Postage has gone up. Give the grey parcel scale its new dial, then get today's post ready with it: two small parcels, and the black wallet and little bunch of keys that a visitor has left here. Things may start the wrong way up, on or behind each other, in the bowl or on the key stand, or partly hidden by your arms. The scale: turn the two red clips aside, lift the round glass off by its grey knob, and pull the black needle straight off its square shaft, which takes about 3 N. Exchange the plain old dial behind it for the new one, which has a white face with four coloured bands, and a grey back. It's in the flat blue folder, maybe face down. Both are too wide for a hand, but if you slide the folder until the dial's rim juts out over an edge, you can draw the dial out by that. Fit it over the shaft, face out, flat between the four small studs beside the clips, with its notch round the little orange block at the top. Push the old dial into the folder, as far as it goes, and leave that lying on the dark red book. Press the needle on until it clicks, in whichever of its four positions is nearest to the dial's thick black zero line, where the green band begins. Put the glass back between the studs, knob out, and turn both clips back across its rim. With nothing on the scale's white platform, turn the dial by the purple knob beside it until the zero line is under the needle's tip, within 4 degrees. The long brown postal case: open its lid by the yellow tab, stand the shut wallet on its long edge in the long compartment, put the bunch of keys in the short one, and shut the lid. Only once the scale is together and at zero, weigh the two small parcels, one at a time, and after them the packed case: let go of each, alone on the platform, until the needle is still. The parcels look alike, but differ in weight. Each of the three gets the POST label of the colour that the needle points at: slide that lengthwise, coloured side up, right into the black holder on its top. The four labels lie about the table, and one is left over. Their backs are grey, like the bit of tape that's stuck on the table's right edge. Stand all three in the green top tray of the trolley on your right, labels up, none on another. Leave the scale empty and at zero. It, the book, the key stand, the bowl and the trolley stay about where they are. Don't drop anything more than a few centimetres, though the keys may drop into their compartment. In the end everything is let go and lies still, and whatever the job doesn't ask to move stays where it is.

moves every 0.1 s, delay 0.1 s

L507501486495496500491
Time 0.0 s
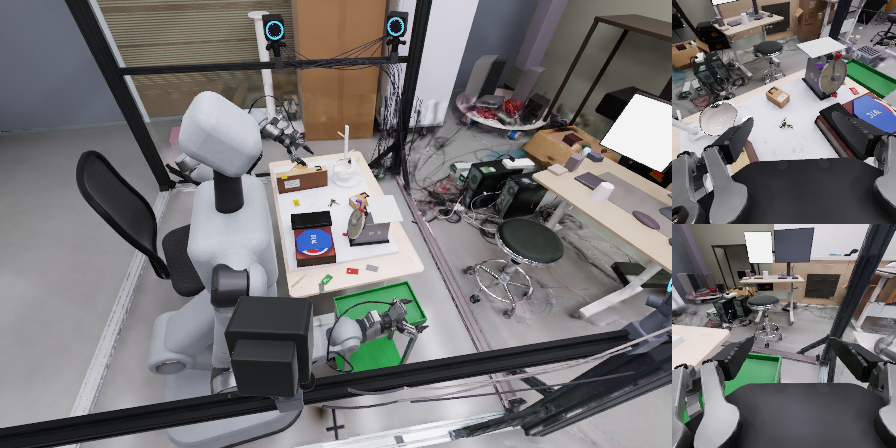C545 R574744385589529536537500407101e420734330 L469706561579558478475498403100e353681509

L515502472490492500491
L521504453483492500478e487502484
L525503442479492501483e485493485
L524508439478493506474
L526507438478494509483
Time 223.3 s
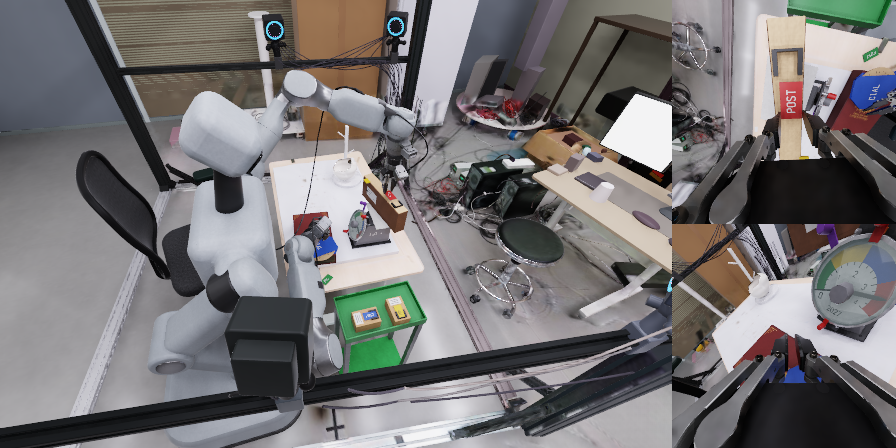C545 R489737488530547583574544449013e485726338 L550700497498600505411501454029e465600504

L502497502
L501498500
L501498499
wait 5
L500505498
L500511496501501499490
L501511492
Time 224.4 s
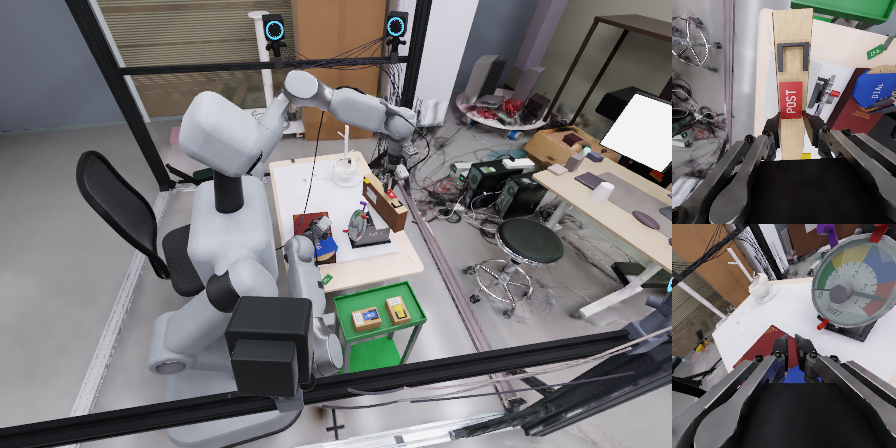C545 R489737488530547583574544449013e485726338 L551700498499600507411502454029e466598502

L501507489e507492482
L504503489e509489477
L504500495
L502500498
hold
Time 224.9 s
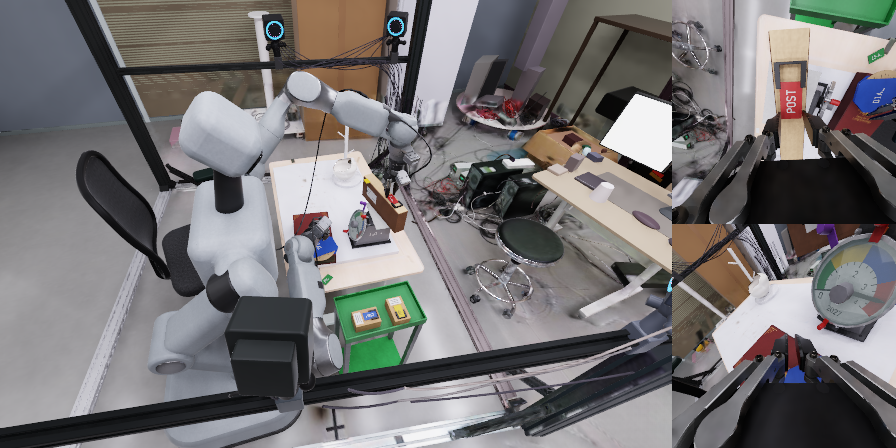C545 R489737488530547583574544449013e485726338 L552702494499600508411502454029e469596496

hold
hold
hold
L502502496498500500509
L504503491496500499500
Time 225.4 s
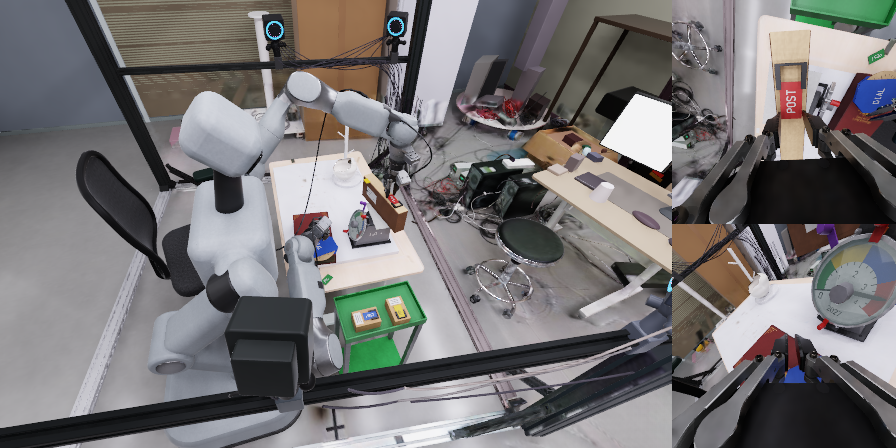C545 R489737488530547583574544449013e485726338 L553702493499600507411502454029e469596496

L505503488496500499500
L505502488496499499500e502497494
L503501493e501496493
hold
hold
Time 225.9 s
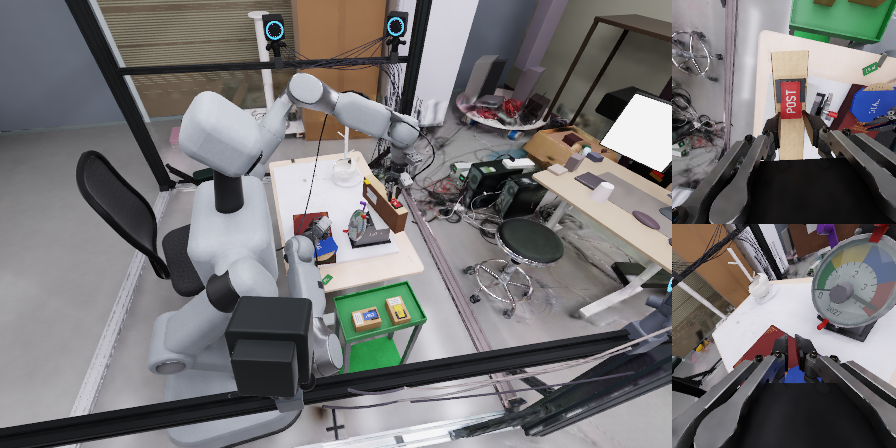C545 R489737488530547583574544449013e485726338 L555704489500600502412501453029e470597495

hold
hold
hold
hold
hold
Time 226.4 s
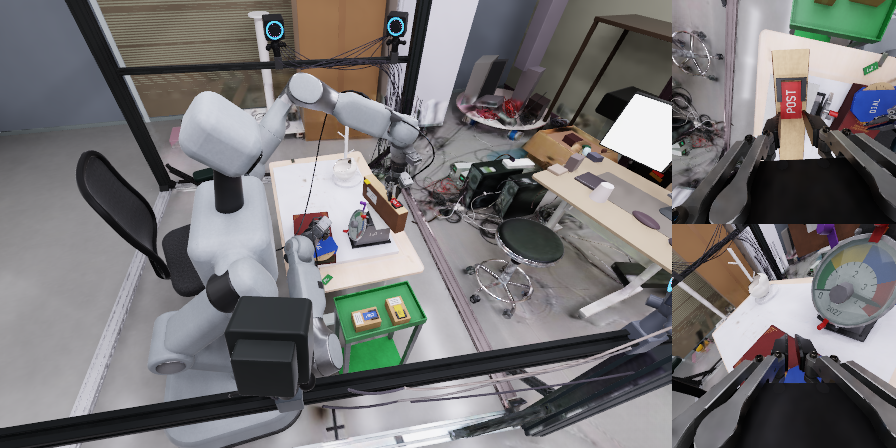C545 R489737488530547583574544449013e485726338 L555703489500600502412501453029e470597495

hold
hold
L500500500500500500514
L500500500500500500512
L500500500500500500509
hold
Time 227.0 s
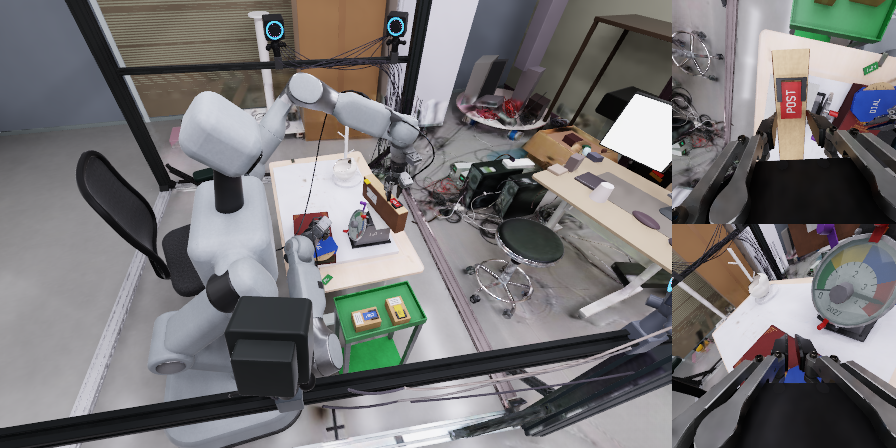C545 R489737488530547583574544449013e485726338 L555703489500600502412501453040e470596495

hold
hold
hold
L497496506499501500514
L494492513499502500514
L489495526499502499517
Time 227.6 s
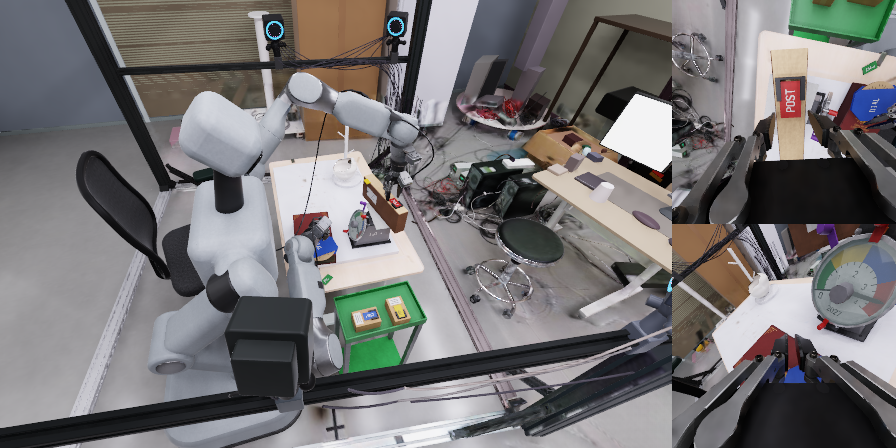C545 R489737488530547583574544449013e485726338 L554702490500600501411501454049e469596496

L485500533499502499510
L485513528499501500509e490501512
L489521518499501501505e498504507
L492524507
L496524503
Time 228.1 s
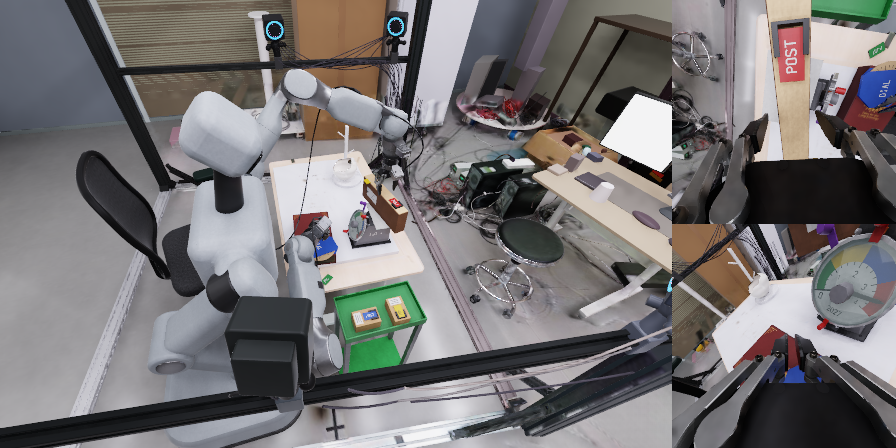C545 R489737488530547583574544449013e485726338 L549706502502600499410501457065e464596501

L497515500500500501460
L497507499499500501460
L499502499499500500460
L499502500500500500460
L499502500500500500460
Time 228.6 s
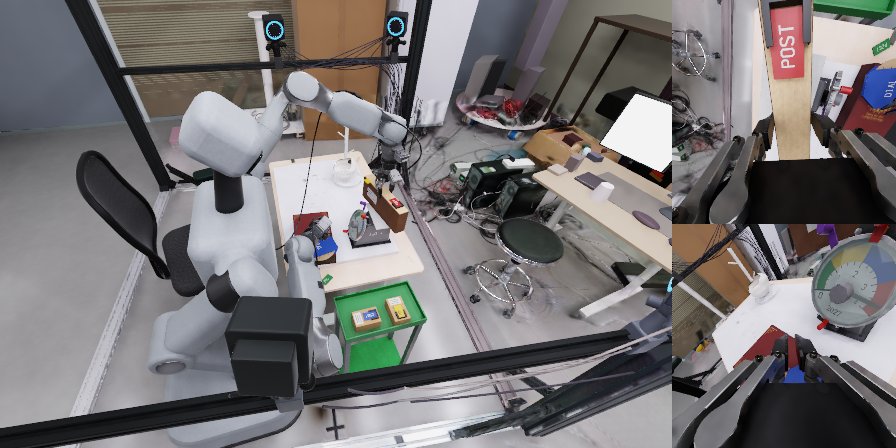C545 R489737488530547583574544449013e485726338 L549711502501600499410501457046e465598502

L499501500500500500460
hold
hold
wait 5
L500488500
L500475500
